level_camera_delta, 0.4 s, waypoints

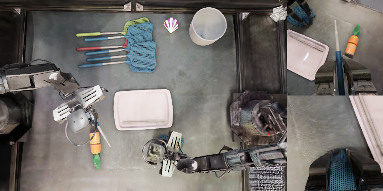R 74 836 -111, -52 85 14, 26 0 97, 26. L -127 706 -14, 31 77 -56, -87 0 -49, 11. Camera 854, 4 99 10, 100 -4 0

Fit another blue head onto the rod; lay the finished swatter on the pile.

R498499504500501500501 L500500500500500500489
